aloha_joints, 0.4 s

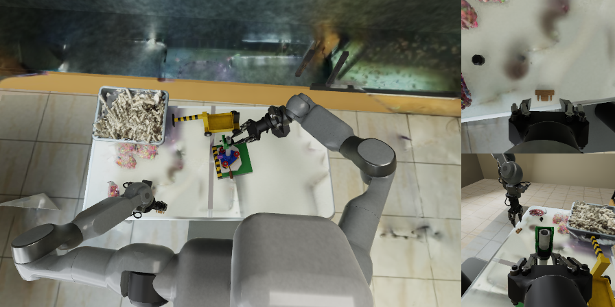R joints 19 62 -83 59 61 15 -64, 498 40 274, -27 77 -58, 94 34 1, 31. L joints 48 -15 33 -103 -98 41 -31, 228 372 61, 1 -2 -100, -10 -100 2, 65. Camera 70 47 1388, 32 0 -95, 5 -100 1
[0.830, -0.259, 0.567, -1.806, -1.707, 0.721, -0.543, 0.72, 0.327, 1.077, -1.447, 1.033, 1.061, 0.270, -1.112, 0.34]

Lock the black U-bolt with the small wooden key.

[0.782, -0.320, 0.636, -1.735, -1.676, 0.704, -0.539, 0.74, 0.327, 1.077, -1.447, 1.033, 1.061, 0.270, -1.112, 0.00]
